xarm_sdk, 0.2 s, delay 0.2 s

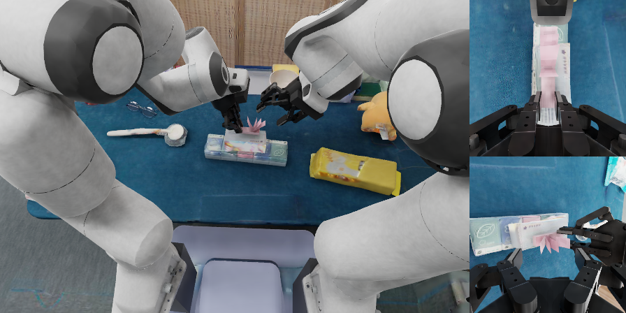R 406 -33 202, 0 60 -80, 2 80 60, 70. L 409 62 140, 0 -33 -94, -100 1 0, 17. Camera -200 -14 854, 57 8 -82, 12 -99 -1
right.set_servo_cartesian([406.1, -33.3, 202.0, 142.9, -0.9, 178.9])
right.set_gripper_position(700)
left.set_servo_cartesian([409.0, 61.9, 139.9, 179.9, -19.5, -90.5])
left.set_gripper_position(165)

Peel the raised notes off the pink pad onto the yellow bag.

right.set_servo_cartesian([402.3, -31.8, 202.1, 142.2, 0.2, 179.5])
left.set_servo_cartesian([406.5, 63.7, 143.0, 180.1, -19.8, -90.3])
left.set_gripper_position(1)
